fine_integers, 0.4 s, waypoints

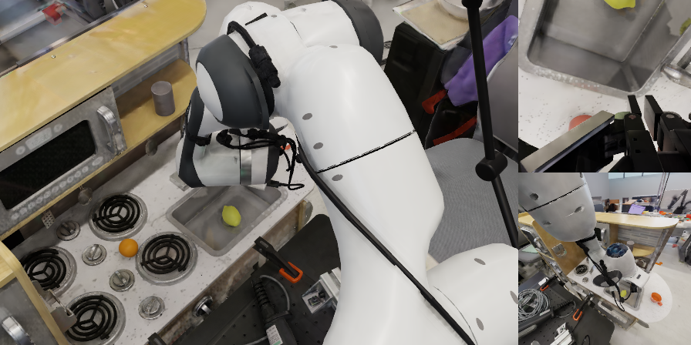R 592 -278 101, 32 -22 -92, 84 52 17, 11. Camera -49 306 1073, 46 -46 -76, -71 -71 0
59150,-27820,10141,13724,23795,-388,1139

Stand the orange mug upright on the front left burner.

60626,-37470,9050,18288,20553,-1560,6953
